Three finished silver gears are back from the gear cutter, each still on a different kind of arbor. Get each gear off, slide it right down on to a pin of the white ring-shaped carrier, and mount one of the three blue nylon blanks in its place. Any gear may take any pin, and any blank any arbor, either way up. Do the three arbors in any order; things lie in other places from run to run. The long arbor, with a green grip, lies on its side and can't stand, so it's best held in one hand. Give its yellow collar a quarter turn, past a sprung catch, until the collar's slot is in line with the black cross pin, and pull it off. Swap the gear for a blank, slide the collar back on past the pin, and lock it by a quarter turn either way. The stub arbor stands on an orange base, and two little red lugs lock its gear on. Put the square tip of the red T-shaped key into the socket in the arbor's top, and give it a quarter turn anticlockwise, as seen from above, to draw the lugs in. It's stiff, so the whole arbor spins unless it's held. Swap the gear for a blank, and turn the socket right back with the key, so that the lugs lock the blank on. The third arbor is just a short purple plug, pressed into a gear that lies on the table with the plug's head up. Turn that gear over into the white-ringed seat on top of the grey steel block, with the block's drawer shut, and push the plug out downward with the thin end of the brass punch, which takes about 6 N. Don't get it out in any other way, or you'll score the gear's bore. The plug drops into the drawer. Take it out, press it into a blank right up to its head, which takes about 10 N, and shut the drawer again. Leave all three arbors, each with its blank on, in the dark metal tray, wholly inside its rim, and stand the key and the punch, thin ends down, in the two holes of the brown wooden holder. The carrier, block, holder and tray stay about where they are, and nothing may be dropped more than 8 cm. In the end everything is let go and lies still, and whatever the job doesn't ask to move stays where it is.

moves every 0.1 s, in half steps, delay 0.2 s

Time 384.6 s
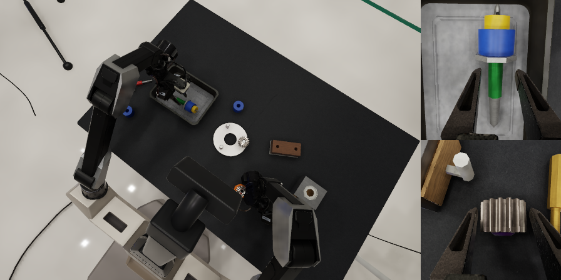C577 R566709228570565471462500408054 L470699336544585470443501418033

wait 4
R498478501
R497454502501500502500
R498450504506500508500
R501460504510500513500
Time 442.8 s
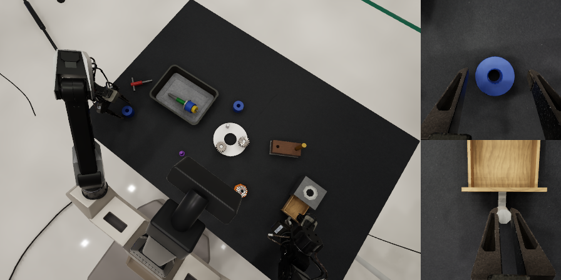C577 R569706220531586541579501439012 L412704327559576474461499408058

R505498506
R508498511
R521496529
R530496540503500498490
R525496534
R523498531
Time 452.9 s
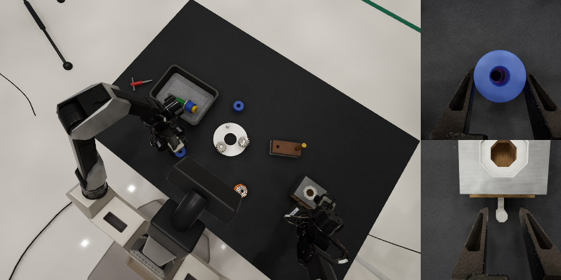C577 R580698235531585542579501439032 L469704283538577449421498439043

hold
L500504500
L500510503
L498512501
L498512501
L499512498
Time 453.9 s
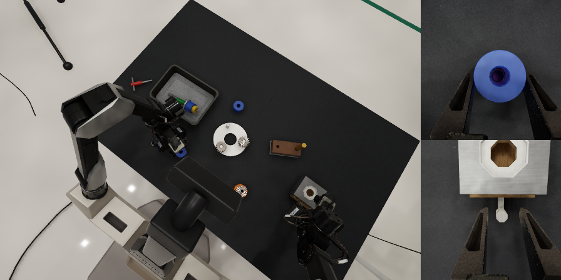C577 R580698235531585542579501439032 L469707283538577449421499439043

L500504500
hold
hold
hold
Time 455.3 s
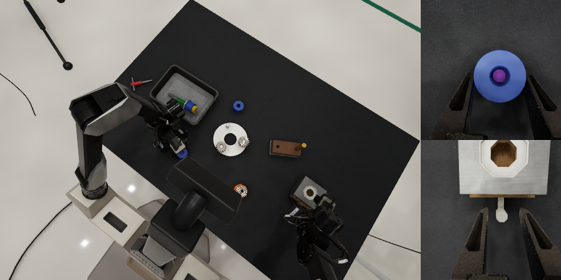C577 R580698235531585542579501439032 L470712283539576448421499439043

L494516502
L494518502
L494518502
L494518502
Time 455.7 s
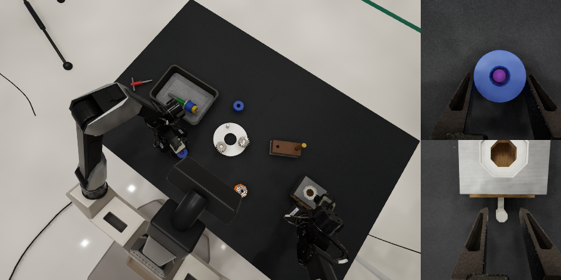C577 R580698235531585542579501439032 L470712283540575448421499439043

L494518502
L494518502
L494518502
L494518502
L492518503
L492518503
L494518502
L494518502
L492518503
L492518503
L494518502
L499496506504500502490
L502476509506500501490
L500468513506498501490
L500464513503496500490
L501460534503490498490
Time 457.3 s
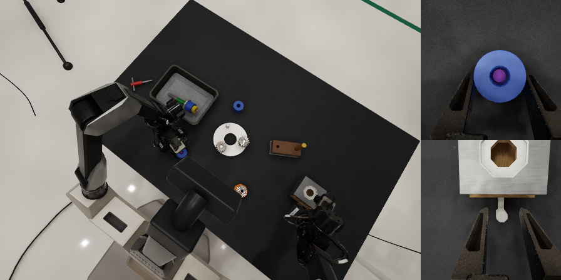C577 R580698235531585542579501439032 L469711283538576448421499439043

L500458557503482498490
L500444594508472497490
L499430616508466497490
L493434632506458498490
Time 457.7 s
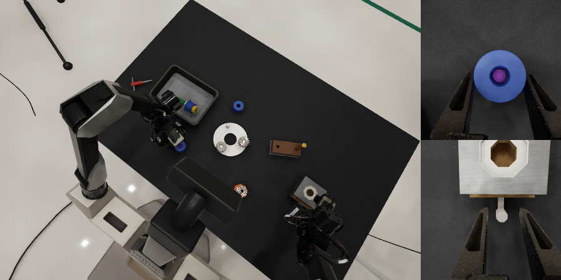C577 R580698235531585542579501439032 L469704291542577452426499433043

L487446634501456502490
L485468638500456503490
L488484641498456501490
L487508637497456500490
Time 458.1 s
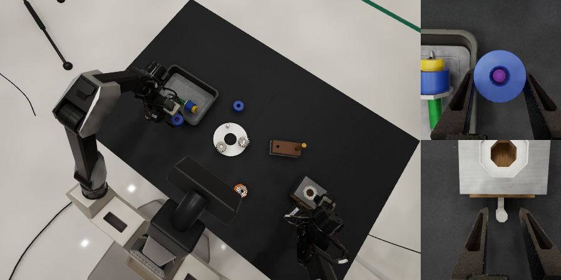C577 R580698235531585542579501439032 L467692315554577467447501415043

L486522632497458500490
L488538611498464501490
L491546596498468501490
L492556573496474501490
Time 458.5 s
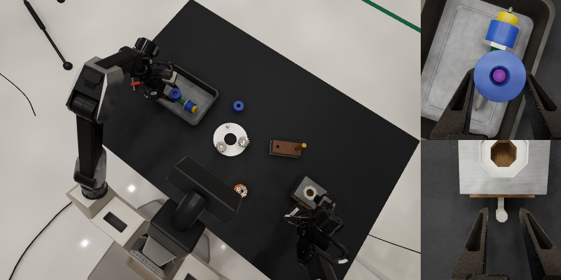C577 R580698235531585542579501439032 L465693340562577483474500403043

L491562562497478502490
L495562534497486502490
L501558514
L502550503
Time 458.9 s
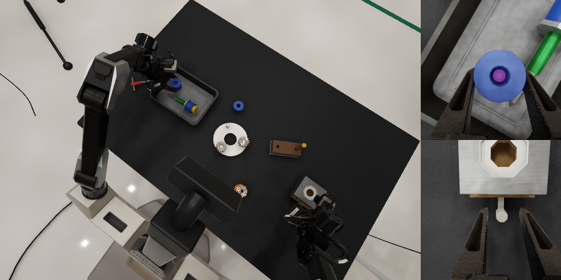C577 R580698235531585542579501439032 L463702354564577493490498400043

L505542504502500499490
L502524503
L500512497
hold
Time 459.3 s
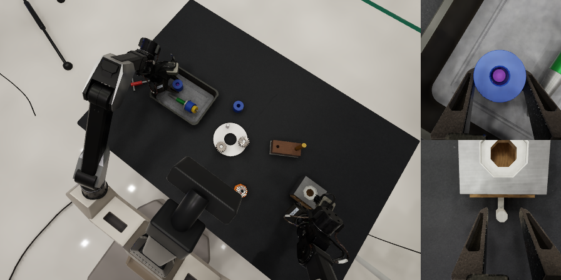C577 R580698235531585542579501439032 L464710356564576494492500400043

hold
hold
hold
hold
hold
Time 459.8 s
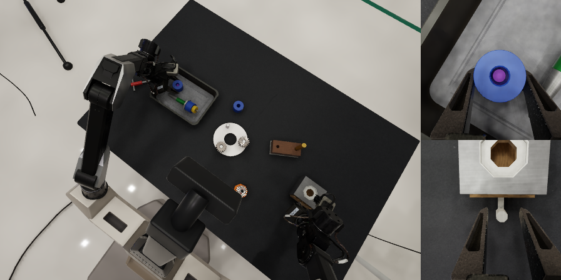C577 R580698235531585542579501439032 L464711356565576495492500400043

hold
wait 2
L500502500500500500514
L500502500500500500514
L500502500498500501512
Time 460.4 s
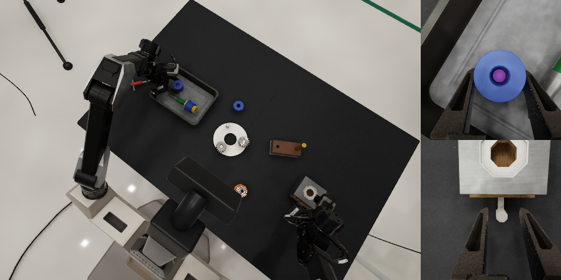C577 R580698235531585542579501439032 L464711356564576495492500400043

hold
hold
L500498503
L500498503
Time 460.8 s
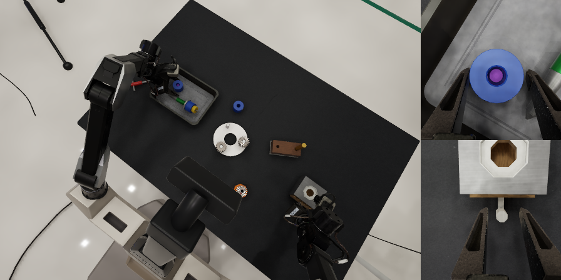C577 R580698235531585542579501439032 L464712356564577494492498400055

hold
hold
L501470504503500498500
L503442510506500498500
L497432510
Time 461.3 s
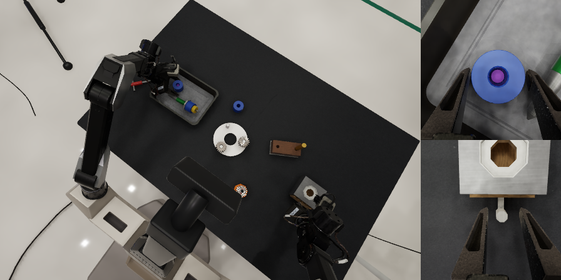C577 R580698235531585542579501439032 L464711356564577494492499400055

L496430505503500498500
L482450499499496498493
L471466501500494500493
L436474508502486499481
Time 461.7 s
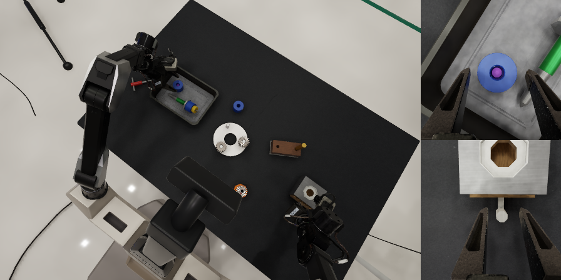C577 R580698235531585542579501439032 L463702356564576494493499400054

L408476511500480497484
L374496514500474497491
L361512514499472496500
L364536508496472495500
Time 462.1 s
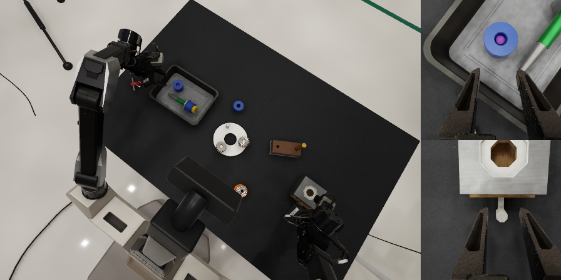C577 R580698235531585542579501439032 L450697358566575501503498400034

L379550508498474494500
L414550509500482493500
L442540508502488496500
L472520506
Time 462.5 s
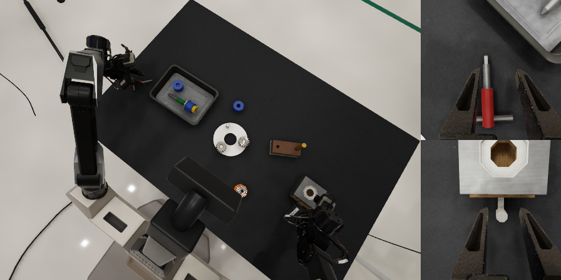C577 R580698235531585542579501439032 L426702361568572513519499402034

L490508500
hold
hold
L502526499
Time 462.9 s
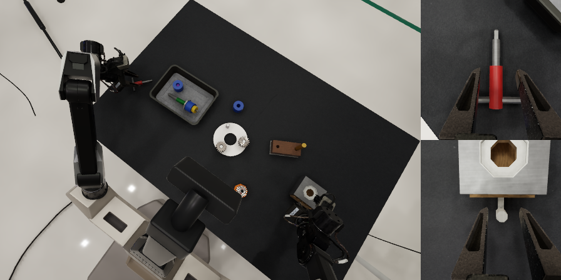C577 R580698235531585542579501439032 L421706362568571516522500403034

L503552500
L504548495
L501530494
L499510498499500498493
L500504500500500500493
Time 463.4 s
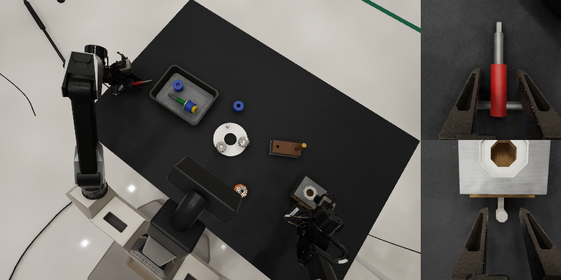C577 R580698235531585542579501439032 L421712362569571516523500403034

L500502500500500500468
L502500499500500500471
L502500499500498500485
L500502497500498500486
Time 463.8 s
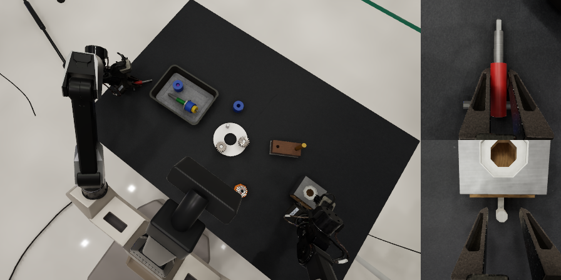C577 R580698235531585542579501439032 L421713362569571516522500403015

L500502497500500500486
L500492500
L500484503502500499490
L500470503
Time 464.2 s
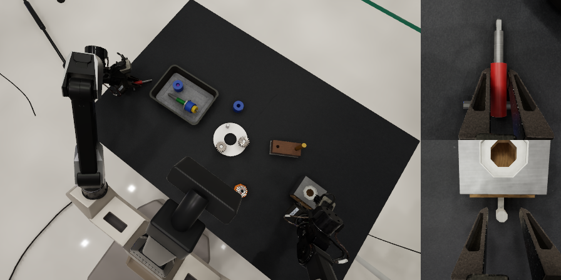C577 R580698235531585542579501439032 L421713362569571517523500403015

L500462503
L499466506
L500480507
L501490504
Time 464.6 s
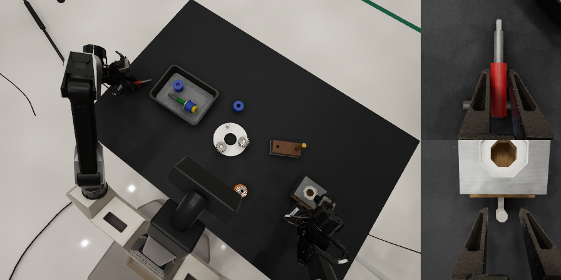C577 R580698235531585542579501439032 L421710361569571516524499403015

L501492504
L500494503
L501494504
L500494503
L500496503
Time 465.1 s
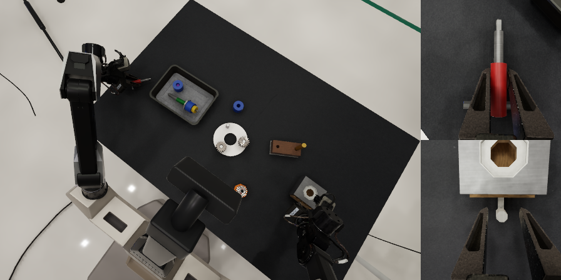C577 R580698235531585542579501439032 L421709362569571516523499403015

hold
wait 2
L506476495
L513454490503500500490
L529432471501500502490
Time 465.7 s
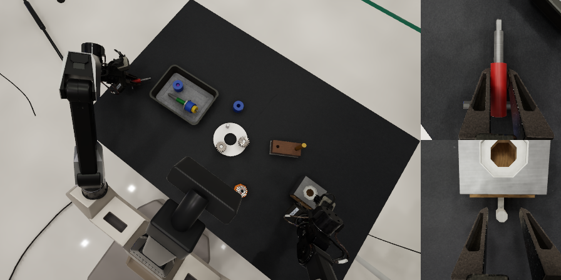C577 R580698235531585542579501439032 L421708362569570516523500403015

L540424453
L565440417497500500490
L587458389
L599476372
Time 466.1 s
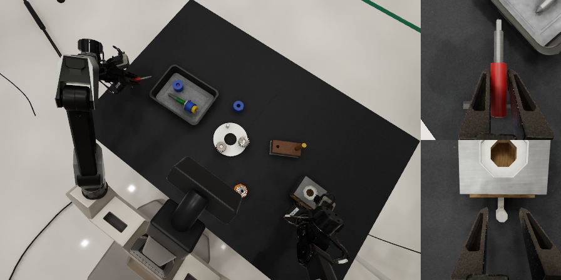C577 R580698235531585542579501439032 L426697356569571517525500403015

L601482371502504499490
L599490372
L596494374502502499490
L596492377
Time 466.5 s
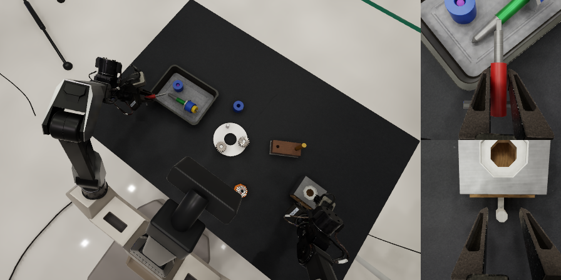C577 R580698235531585542579501439032 L444694335568571517527497404015

L596492377504504499490
L597492379503502498490
L597496376
L600496376498504497490
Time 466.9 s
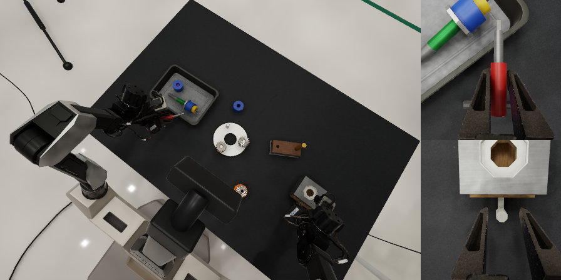C577 R580698235531585542579501439032 L462694314566572521530500405015

L601496378498502497490
L600506373497502500490
L600510373497502502490
L596524377496500505490
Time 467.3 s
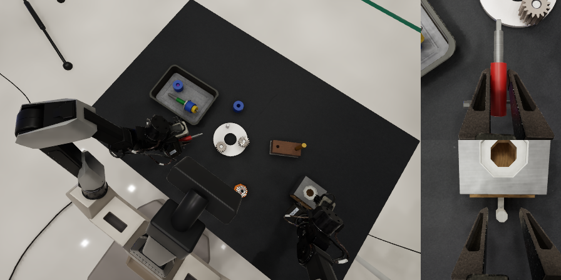C577 R580698235531585542579501439032 L480692293567570524533501406015

L592532382498496504490
L566564404500498507490
L544588422503502510490
L520604453504500512490
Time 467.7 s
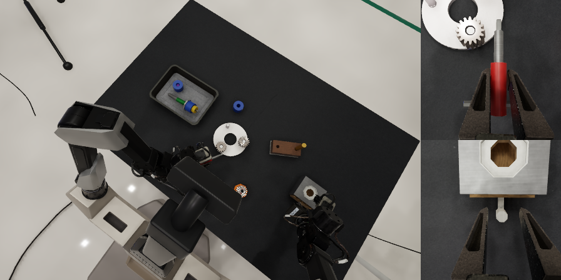C577 R580698235531585542579501439032 L498693273567569526538499407015

L510606463501502512490
L506582478501500504490
L506560491500500500490
L501536494
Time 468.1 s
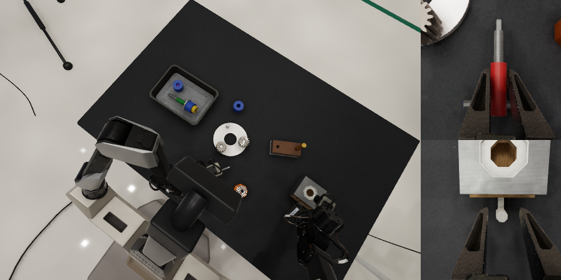C577 R580698235531585542579501439032 L504708265565571527538501408015

L496520498
L495510496
L496506498
L496504498
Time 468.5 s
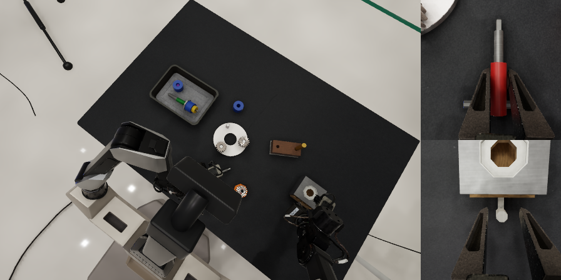C577 R580698235531585542579501439032 L505713264565571527539500408015

L496504498
L496504498
L496504498
L496504498
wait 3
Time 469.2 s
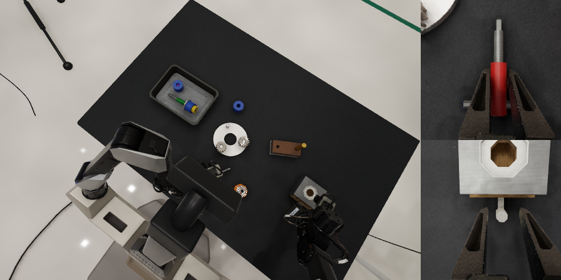C577 R580698235531585542579501439032 L505713264566570527539500408015

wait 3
R498482511499496498500 L500502500501500502515
R496464525498490497500 L500502500501500502515
R491464529495484496500 L500502500501500502513
R486476525490482497500
R466494535480466497500 L504474499499500498500
R453500555475452496500 L509448498499498496500
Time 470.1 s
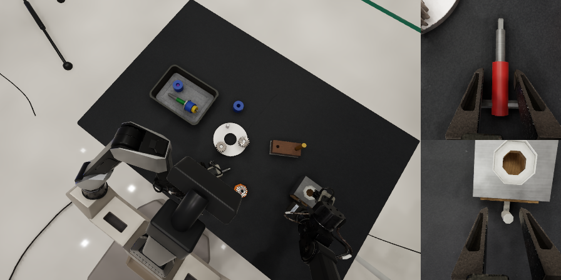C577 R578693238529587541584498445032 L505713264565571528539501408028

R437518566464438495500 L507442502498500494500
R427530569457428492500 L509444508498500491500
R414536566454422489500 L500460527498502491500
R410534559458420487500 L493472540500504490500
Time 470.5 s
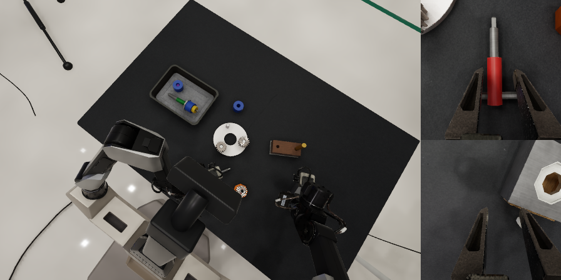C577 R568693247521593532597485481032 L504709263564572526536502407028

R403526550461418484500 L492468576499516478500
R401520544463418483500 L494460596498530467500
R396514537464416482500 L492448633498542457500
R396510535469416481500 L488442648500554453500
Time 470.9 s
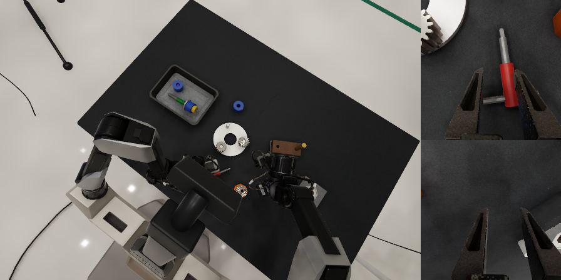C577 R551696257519597516588477541032 L503706269573567514522497403028

R392504525472414479500 L486440660504550452500
R391498521473414477500 L491442653510546453500
R389496508471412474500 L492460610508538464500
R393498500471412471500 L491482572505532479500
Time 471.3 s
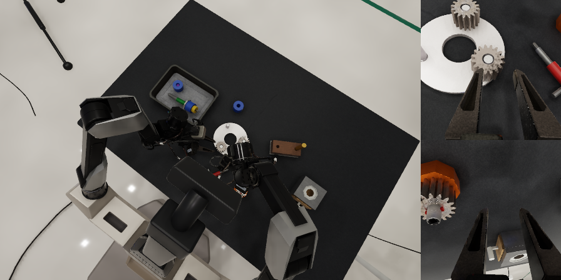C577 R532695262526596509545480587032 L501697292588541477478493403028

R403514500477420472500 L495494531501518492500
R414524504481430474500 L503494520
R443544500485450479500 L504492509
R464558495486466485500 L504490505
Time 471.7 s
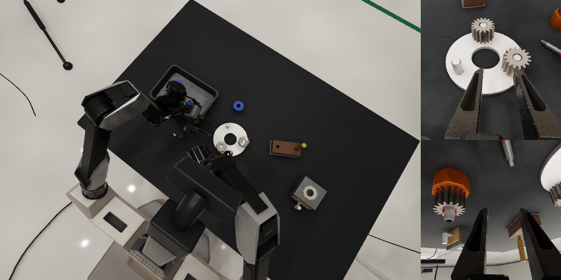C577 R513694263538592513486492599032 L499694303587530461460498409028

R479562495492478489500 L504490505
R484560499497484492500 L502492503
R492540499498492497500 L502494503
R499518498 L501496502
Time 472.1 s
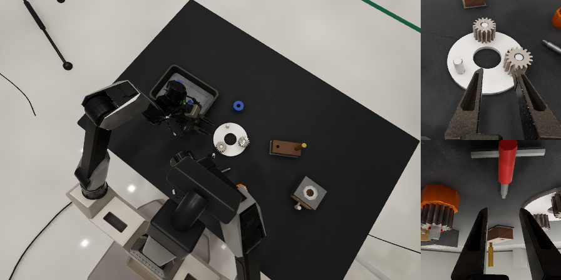C577 R505703263543589517464500593032 L499694304587530461460498409028

R500504500
hold
hold
R504524502501498502500
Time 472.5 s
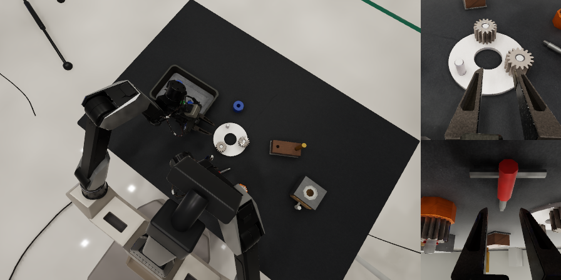C577 R505706263543588517462501592032 L499694304587530461460499408028

R508546507501498504500
R508540501
R502522499
R494508499500500500494
R496504498500500500494
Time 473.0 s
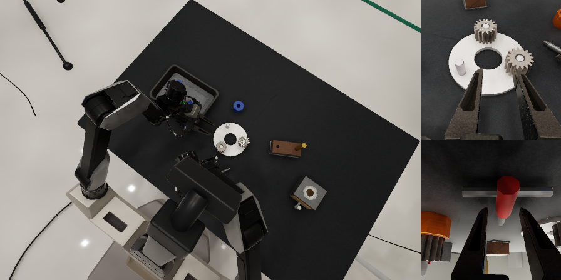C577 R506712265542589518461500592032 L499694304587530461460499408028

R496504498500500500469
R497502500500500500472
R497502500500498500486
R496502498500498500486
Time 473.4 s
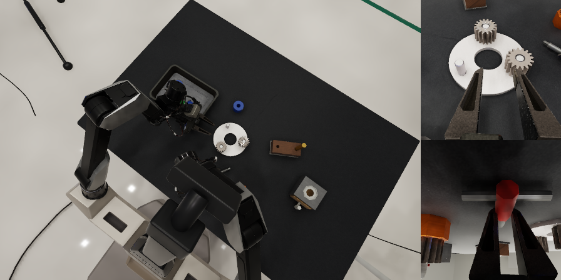C577 R506712265542589518461500592014 L499694304587530461460499408028

R497502500500500500486
R497494500
R497486502501500502490
R497472502
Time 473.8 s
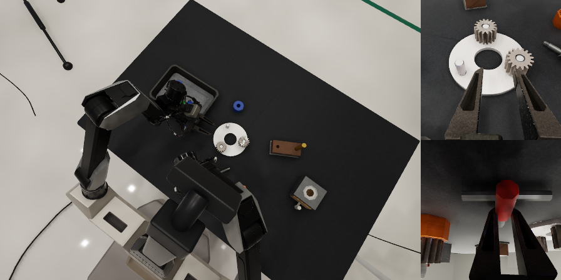C577 R506712265542589518461500592014 L499694304587530461460499408028

R501460502
R502468503
R502482506
R502492503
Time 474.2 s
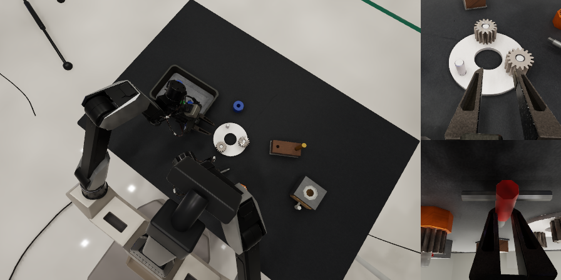C577 R505709264542589518460501592014 L499694304587530461460499408028

R502494503
R502494503
R502494503
R502494503
R501496502
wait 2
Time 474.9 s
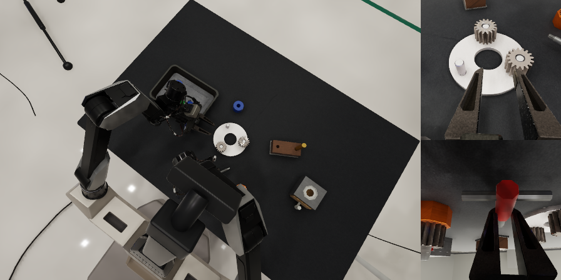C577 R505708264542589518461499592014 L499694304587530461460499408028

hold
R516494491505510506490
R532490483510522513490
R545482479518536524490
R547476483525544531490
R550468483532550536490 L508506474498502501506
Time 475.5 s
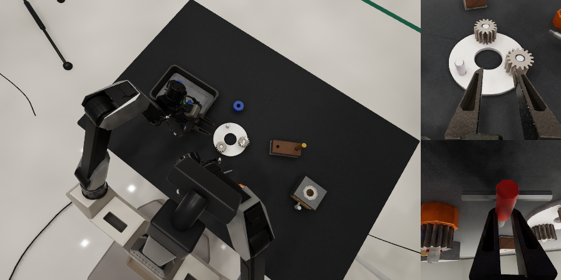C577 R508707263538591518470493595014 L499694304587530461460499408028

R551466482534554539490 L514512448496504501506
R553466481535556541490 L524520405494506502515
R553466481535556541490 L531530385495506504512
R551468482534556539490 L539534364495508504520
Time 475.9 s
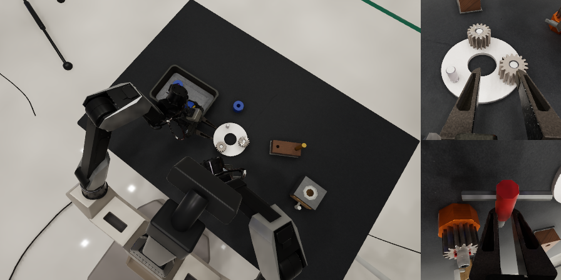C577 R516703260521594527510471595014 L502694299587530461459500409036

R551468482534556539490 L543540363495506504514
R550470480535556541490 L545540362497504502516
R550470480535556541490 L545540362497504502510
R550470480534556539490 L544538371498504501506
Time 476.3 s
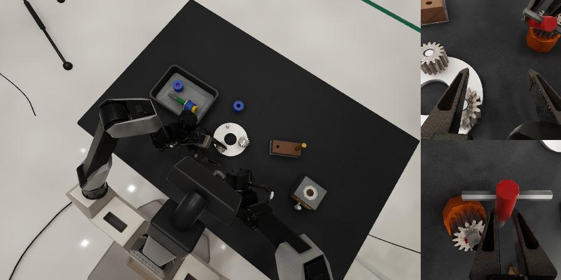C577 R525698257508590543555460574014 L510698276587529460458500409059

R549470481534556539490 L543534383500502500500
R546470481534556539490 L534530415500498503500
R546472481534556539490 L526526441500498503500
R546472481534556539490 L513518470
